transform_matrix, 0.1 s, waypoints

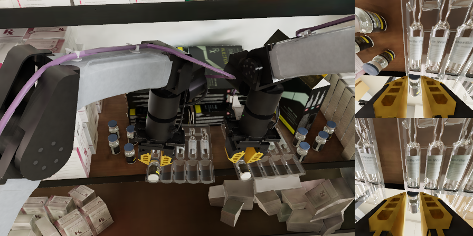R 305 -165 43, -9 14 -99, 1 -99 -14, 20. L 315 22 42, -7 16 -99, -9 -98 -15, 20. Camera -86 6 569, 70 -6 -71, -8 -100 0
right matrix: 0.996 0.010 -0.088 0.305 0.022 -0.990 0.136 -0.165 -0.086 -0.137 -0.987 0.043; gripper: 0.020
left matrix: 0.993 -0.093 -0.070 0.315 -0.081 -0.984 0.156 0.022 -0.084 -0.149 -0.985 0.042; gripper: 0.020

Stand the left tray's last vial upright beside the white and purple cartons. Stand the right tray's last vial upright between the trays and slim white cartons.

right matrix: 0.995 0.009 -0.098 0.303 0.022 -0.990 0.138 -0.165 -0.096 -0.140 -0.986 0.050; gripper: 0.008
left matrix: 0.995 -0.075 -0.071 0.316 -0.064 -0.986 0.152 0.015 -0.082 -0.146 -0.986 0.049; gripper: 0.008
